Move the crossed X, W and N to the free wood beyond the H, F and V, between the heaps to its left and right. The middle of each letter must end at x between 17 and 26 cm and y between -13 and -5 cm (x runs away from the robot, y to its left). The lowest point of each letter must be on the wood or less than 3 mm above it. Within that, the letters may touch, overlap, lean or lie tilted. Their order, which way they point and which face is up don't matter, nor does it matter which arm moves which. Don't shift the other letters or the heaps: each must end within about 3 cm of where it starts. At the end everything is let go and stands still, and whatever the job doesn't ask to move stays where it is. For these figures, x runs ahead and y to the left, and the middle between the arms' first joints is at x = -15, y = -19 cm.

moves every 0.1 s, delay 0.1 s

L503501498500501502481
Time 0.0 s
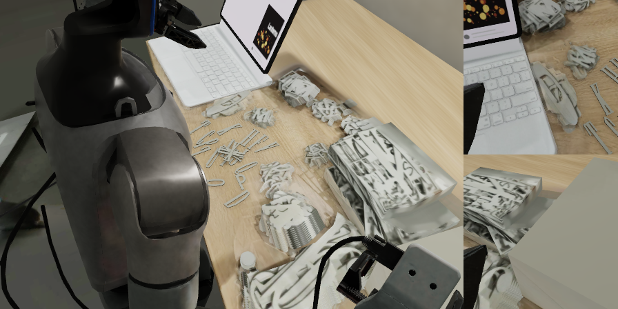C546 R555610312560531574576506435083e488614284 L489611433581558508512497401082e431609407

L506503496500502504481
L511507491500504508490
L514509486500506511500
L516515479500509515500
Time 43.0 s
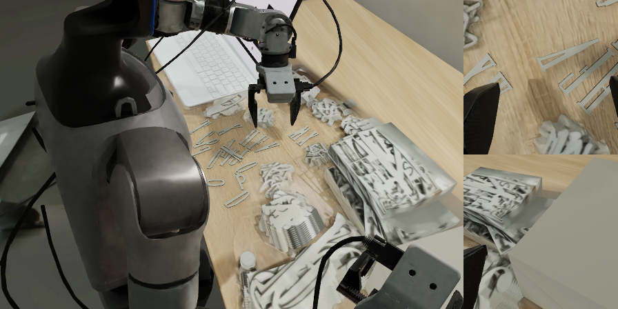C546 R555610312560531574576506435083e488614284 L520642403501593462400500498063e474587418

L480498489496523499500
L480499489497523500500
L480499489497523500500
L480500489498523500500
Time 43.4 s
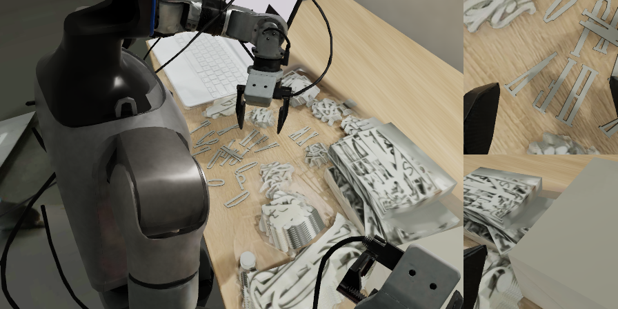C546 R555610312560531574576506435083e488614284 L513643400490592461403500525063e473588418

L480502489497523500500
L481503490498521500500e501494501
L484502491498519500500e503493500
L486502491497515500500
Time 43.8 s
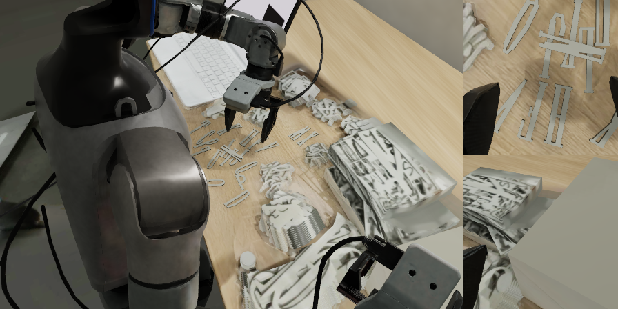C546 R555610312560531574576506435083e488614284 L506644398479591465413499550063e473588418

L488502492497512500500
L492501492497511499500
L493502494498509500500
L494501494498508500500e504494499
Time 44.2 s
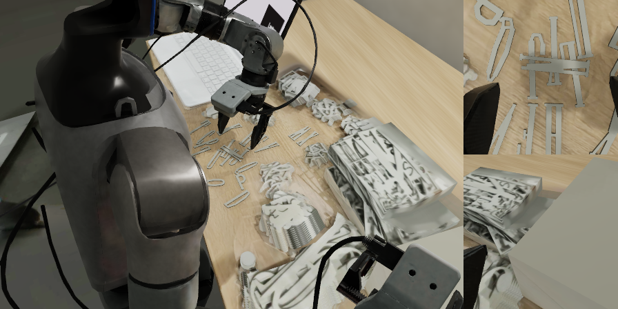C546 R555610312560531574576506435083e488614284 L502645396474591468421500562063e474587418

L494501495498506500500e504493500
L493502494498505500500
L493502493497503501500
L497500496
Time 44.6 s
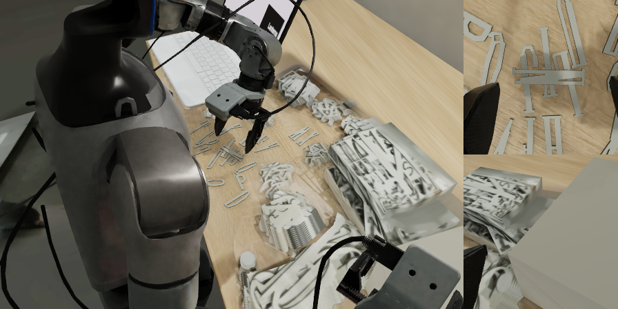C546 R555610312560531574576506435083e488614284 L500646395472591469426500567063e475585418

L498499497
L499499497
L500499497
L500499498
L500499498
L500499497
L500498497
L500498497
L500498497
L500498497
L500498497
L500498498
L500499498
L500499498
L500498498
L500498498
L500498498
L501498498
L500498498
L500498498
L500498497
L500498498
L500498498
L500498498
L501503497
L501507496
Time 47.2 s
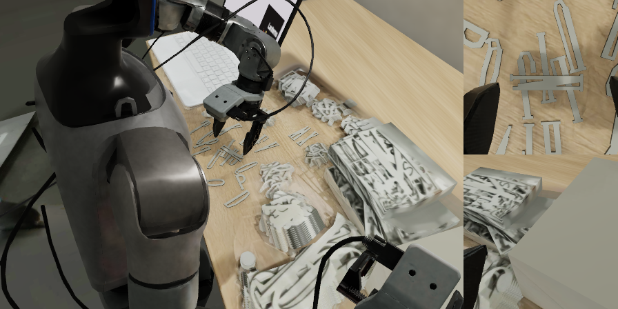C546 R555610312560531574576506435083e488614284 L499647395471591469427500568063e475586418

L501508496
L501506496
L501506497
L501506497
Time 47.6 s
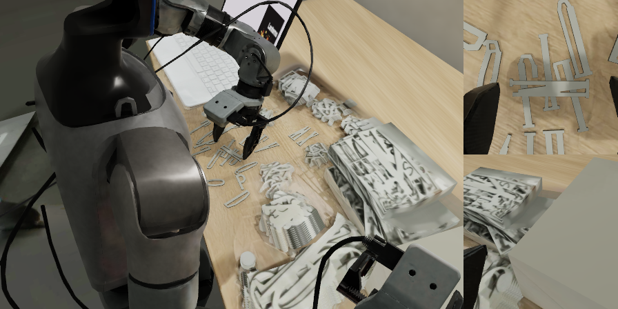C546 R555610312560531574576506435083e488614284 L499649394471591469427500568063e475587417

L501506498
L501505498
L501504498
L500502498
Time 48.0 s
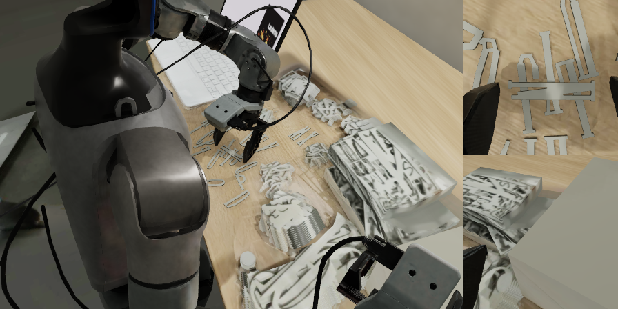C546 R555610312560531574576506435083e488614284 L499652394471591469427500568063e476589417

L500500498
L500500498
L500500498
L500500498
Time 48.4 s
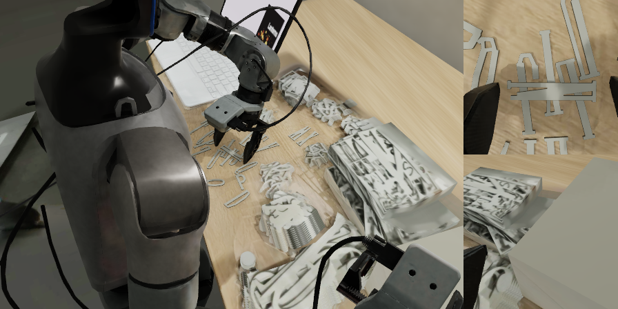C546 R555610312560531574576506435083e488614284 L499652394471591469427500568063e476589417

L500500498
L500500498
L500500498
L500500498
L500500498
L500500498
hold
L500500498
L500499498
L500499498500500500494
L500499499500500500494
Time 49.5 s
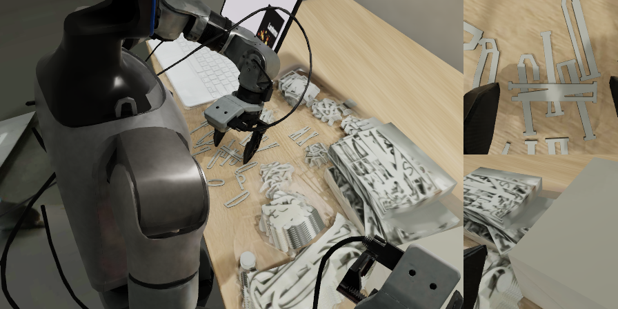C546 R555610312560531574576506435083e488614284 L499652394471590469427500568062e476589417

L501500500500500499488
L501499500500500499488
L502499500500500499488
L501500501500500499488
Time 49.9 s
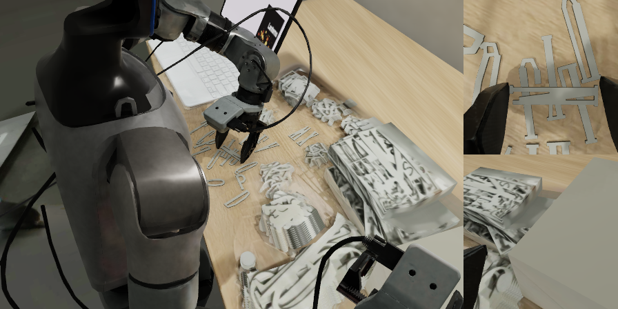C546 R555610312560531574576506435083e488614284 L499652393471590468427501569051e476589417

L501500502501500500494
L501500501501500500494
L501500501501500500494
L501499502501500500504
